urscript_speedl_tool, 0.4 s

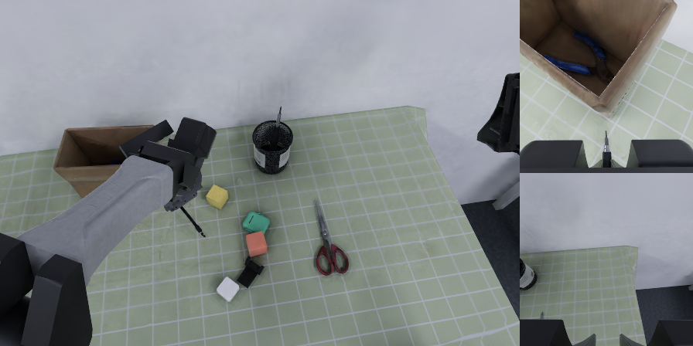R 347 420 329, -6 66 75, 100 2 7, 26. L -175 657 348, -41 80 43, 75 3 66, 7. Camera 716, 0 85 53, 100 0 0

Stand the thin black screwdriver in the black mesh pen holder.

speedl(in_tool([0.000, 0.000, 0.000, 0.00, 0.00, 0.00]), a=5) # right
rq_move(165) # right
speedl(in_tool([0.001, 0.003, 0.000, 0.00, 0.00, -0.02]), a=5) # left
rq_move(255) # left
